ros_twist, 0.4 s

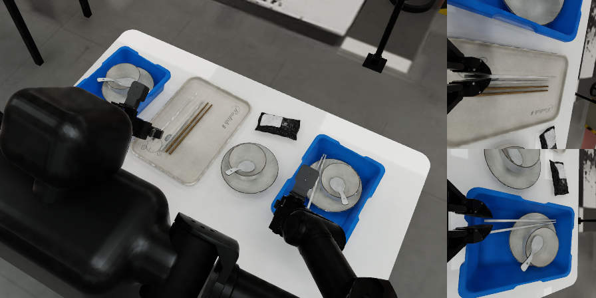R 403 -315 97, 50 1 -87, 1 -100 -1, 13. L 449 186 50, 51 -21 -83, -7 -98 20, 6. Camera -151 -386 1285, 45 25 -86, 49 -87 0

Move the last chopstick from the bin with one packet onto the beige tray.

right_twist: {linear: {x: 0.047, y: 0.007, z: -0.063}, angular: {x: -0.03, y: 0.00, z: 0.02}}
right_gripper: {position: 0.013}
left_twist: {linear: {x: 0.004, y: -0.002, z: -0.032}, angular: {x: 0.00, y: 0.00, z: 0.00}}
left_gripper: {position: 0.000}
